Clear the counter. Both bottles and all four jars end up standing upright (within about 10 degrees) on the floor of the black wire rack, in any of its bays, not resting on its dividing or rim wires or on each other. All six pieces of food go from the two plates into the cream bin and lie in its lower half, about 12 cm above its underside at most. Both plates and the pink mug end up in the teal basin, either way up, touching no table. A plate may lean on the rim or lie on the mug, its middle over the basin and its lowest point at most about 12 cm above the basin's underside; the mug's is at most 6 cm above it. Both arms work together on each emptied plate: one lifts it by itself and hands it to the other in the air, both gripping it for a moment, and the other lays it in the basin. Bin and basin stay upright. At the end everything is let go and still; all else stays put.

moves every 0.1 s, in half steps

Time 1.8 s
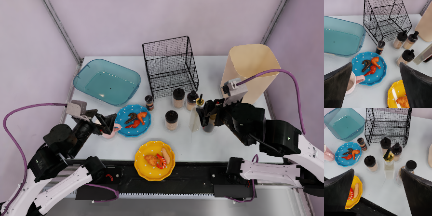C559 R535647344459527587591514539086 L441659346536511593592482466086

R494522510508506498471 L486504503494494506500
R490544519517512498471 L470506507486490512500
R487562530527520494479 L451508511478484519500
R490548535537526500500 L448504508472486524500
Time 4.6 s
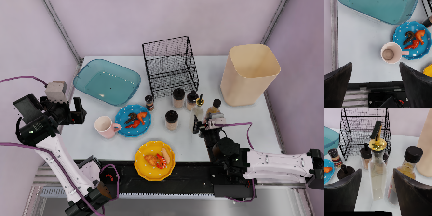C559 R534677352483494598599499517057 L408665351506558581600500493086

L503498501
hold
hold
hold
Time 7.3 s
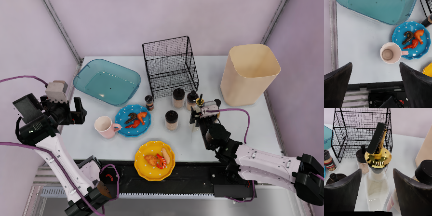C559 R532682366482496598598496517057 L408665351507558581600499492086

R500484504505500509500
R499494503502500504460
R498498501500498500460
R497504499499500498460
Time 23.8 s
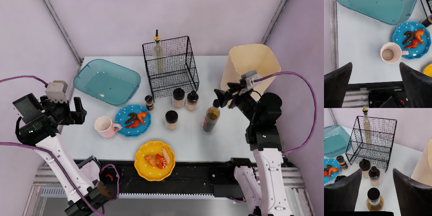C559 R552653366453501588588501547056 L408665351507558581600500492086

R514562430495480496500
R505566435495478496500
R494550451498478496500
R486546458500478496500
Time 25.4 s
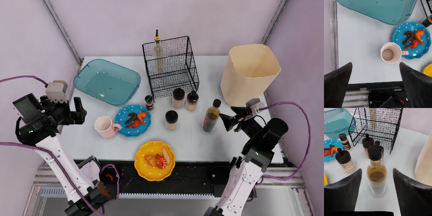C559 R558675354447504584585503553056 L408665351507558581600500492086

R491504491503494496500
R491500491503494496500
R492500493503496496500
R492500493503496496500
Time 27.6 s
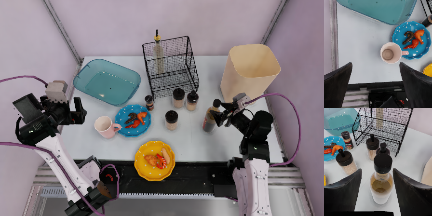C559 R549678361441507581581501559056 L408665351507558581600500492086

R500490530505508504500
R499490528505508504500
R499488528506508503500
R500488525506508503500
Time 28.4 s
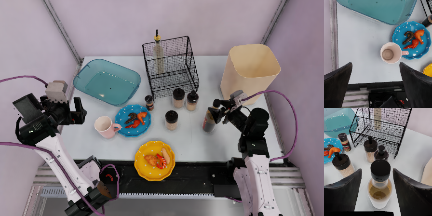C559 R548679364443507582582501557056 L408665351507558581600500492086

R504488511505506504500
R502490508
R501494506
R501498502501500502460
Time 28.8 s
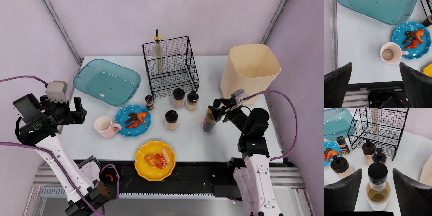C559 R549677365445504583583501555050 L408665351507558581600500492086

R500500500500500500460
R500502500500500500460
R499502498499498498470
R499502498499498498470
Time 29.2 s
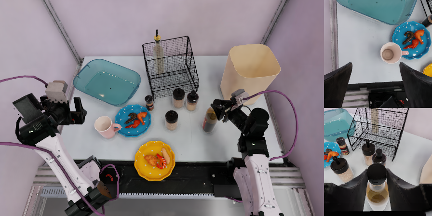C559 R549677366445504583583501555031 L408665351507558581600500492086

R499502498499498498470
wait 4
R497470504
R493440508
R490396515500500500490
R487354518507502501490
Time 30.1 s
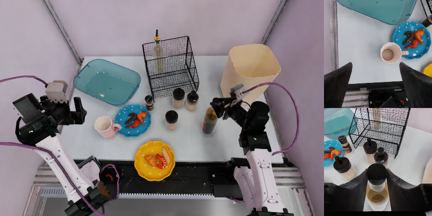C559 R548674367443512582582506556031 L408665351507558581600500492086

R484316525521510500490
R493346520526512502490
R494348522527518503490
R498350526523522505490
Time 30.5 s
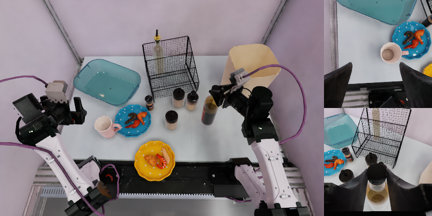C559 R545658371445511583584503555031 L408665351507558581600500492086

R493322538526526506490
R498340529529522507490
R498342533530528509490
R496340534529530511490
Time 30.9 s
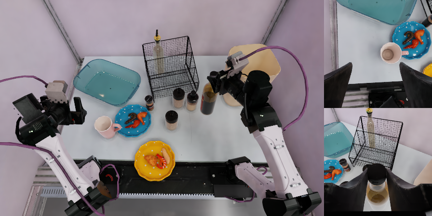C559 R541644377451510587587500549031 L408665351507558581600500492086

R495354528528524510490
R492354534533524514490
R494368535534528516490
R482366546535530517490
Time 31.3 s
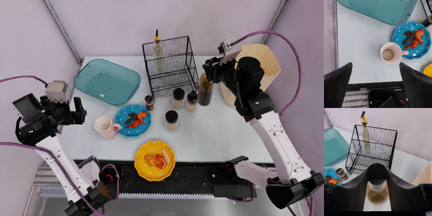C559 R535637385458510590591498542031 L408665351507558581600500492086

R471364550537526518490
R490370535538524520490
R499368530542524522490
R502362524543522524490
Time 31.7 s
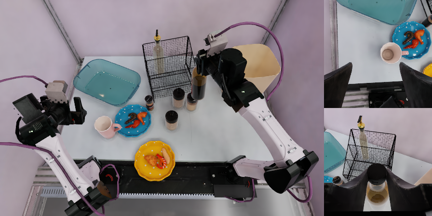C559 R529636392465511593593496536031 L408665351507558581600500492086

R495358523546520525490
R496362518543516524490
R500366512542514522490
R506368506540514523490
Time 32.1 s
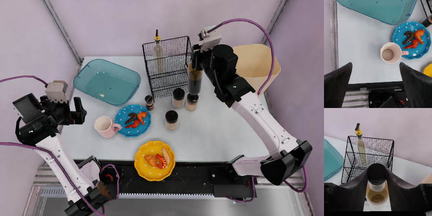C559 R526635397469508595595495531031 L408665351507558581600500492086

R506366503540514523490
R504370503539512522490
R504372500539510522490
R504374500539510522490
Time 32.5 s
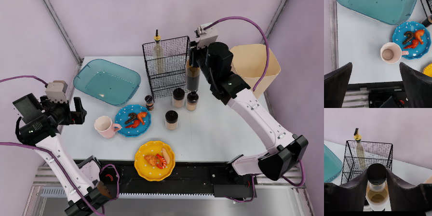C559 R524633400473506596596495528031 L408665351507558581600500492086

R506376499538510523490
R507374496537508521490
R511374491537508521490
R515376485537506521490
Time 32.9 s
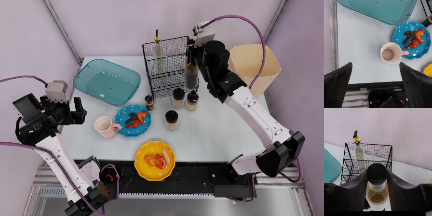C559 R523632402475505597596494526031 L408665351507558581600500492086

R515378482537506521490
R515380482535504522490
R514382483535504522490
R514388483534504520490
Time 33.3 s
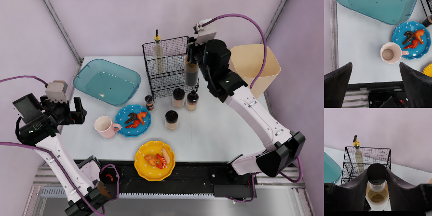C559 R523628402476500597597495524031 L408665351507558581600500492086

R512404484529502519490
R510430485522500515490
R509452488516500512490
R505470493511500508490
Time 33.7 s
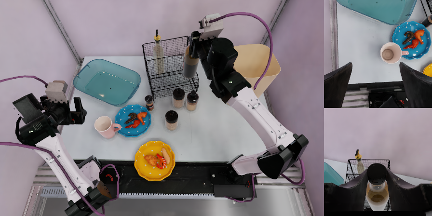C559 R524618400477488597597499523031 L408665351507558581600500492086

R502488499
R497504504
R494514506
R494516506
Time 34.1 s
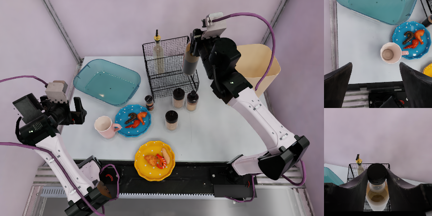C559 R525615400478485596597500523031 L408665351507558581600500492086

R494516506
R496516505
R496516505
R496516505
R496516505
R496516505
R491518533
R484520559
R478520585
R477508595
R484484591507498505490
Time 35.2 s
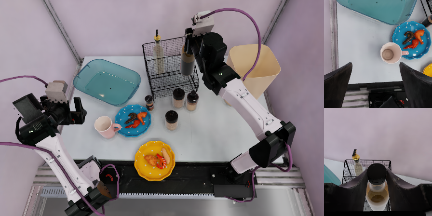C559 R520625412478494597597497522031 L408665351507558581600500492086

R486462583514498508490
R487452580517498511490
R485452581515498510490
R485460584514498508490
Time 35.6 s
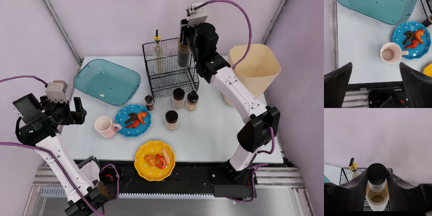C559 R517625426478491597597497522031 L408665351507558581600500492086

R486466586511498508490
R487474585511498508490
R487478585509498509490
R491484578508498507490
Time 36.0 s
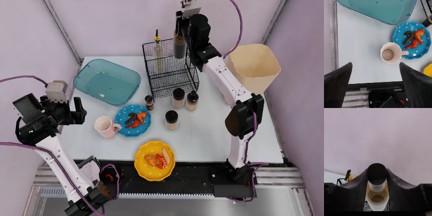C559 R514627439477490597597497522031 L408665351507558581600500492086

R493486570508498507490
R500484541506498506490
R505478518506498506490
R508480502
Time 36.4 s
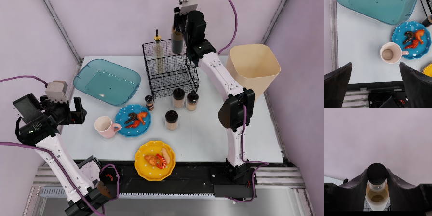C559 R511628448477487596597497523031 L408665351507558581600500492086

R509478500
R510478501
R512478500
R508504510497500504490
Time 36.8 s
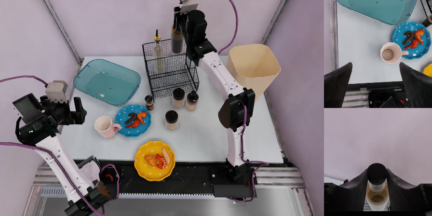C559 R512627448477486596597498523031 L408665351507558581600500492086

R503534519492500502490
R496564530486500499490
R489586538480500497490
R488598541477500495490
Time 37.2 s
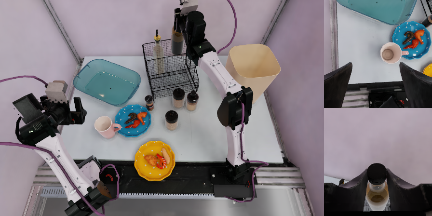C559 R512634452477491597597499523031 L408665351507558581600500492086

R489594538477500495490
R494586531479500495490
R496578525483500498490
R497574520486500499490
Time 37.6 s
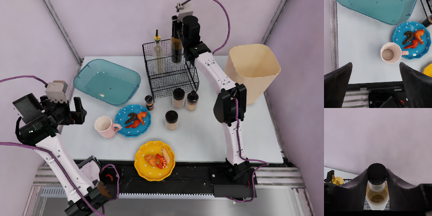C559 R510647457477501597597499523031 L408665351507558581600500492086

R498578517487500498490
R499564510490500499490
R499572507492502498490
R499570507
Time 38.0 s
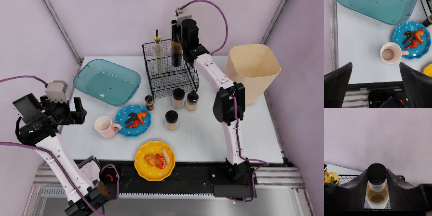C559 R510655458476505597597499524031 L408665351507558581600500492086

R501568506
R502554504
R503542501
R503536501
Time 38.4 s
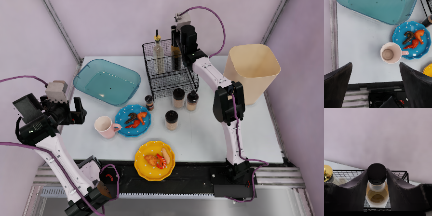C559 R510662459476506597597499524031 L408665351507558581600500492086

R502534499
R504530498
R504530498
R504528498
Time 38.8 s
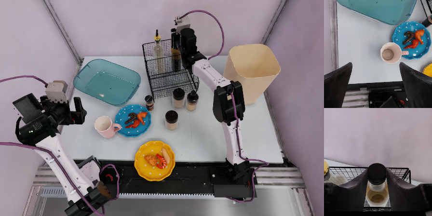C559 R510666459476507597597499524031 L408665351507558581600500492086

R504526498
R504520498
R504516498
R504512498
